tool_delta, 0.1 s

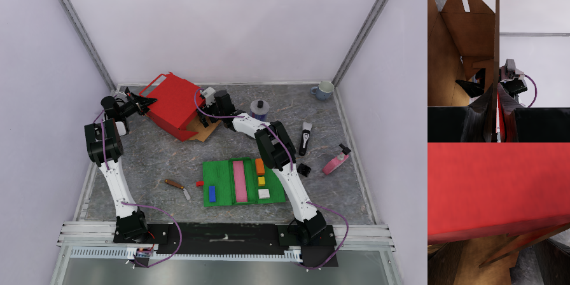R -67 949 699, -61 51 61, 71 1 70, 85. L -298 846 708, 74 1 67, 1 -100 1, 3. Camera 970, -3 87 50, 100 4 0

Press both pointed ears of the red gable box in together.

R506502496500501499501 L497500503500498500497
